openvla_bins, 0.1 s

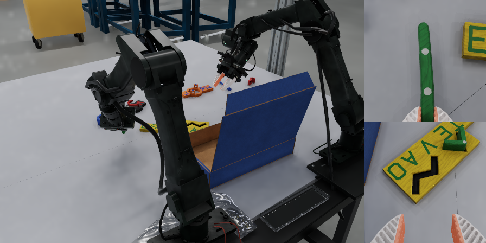R 132 -127 1173, -59 81 -3, -60 -41 69, 35. L -192 16 1079, 4 34 94, 100 2 -4, 9. Camera 625, 0 -86 -51

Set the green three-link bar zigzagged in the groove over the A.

128 128 128 128 128 128 98 136 126 130 128 136 132 0
